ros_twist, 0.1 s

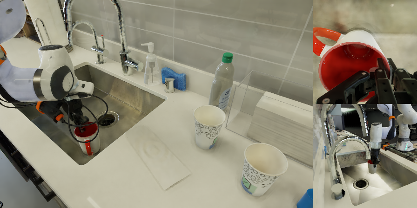R 457 168 -81, 0 0 -100, -4 100 0, 6. Camera 234 -464 500, 57 54 -62, 66 -75 -4

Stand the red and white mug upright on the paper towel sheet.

twist: {linear: {x: 0.000, y: -0.003, z: 0.153}, angular: {x: 0.00, y: 0.00, z: 0.00}}
gripper: {position: 0.000}
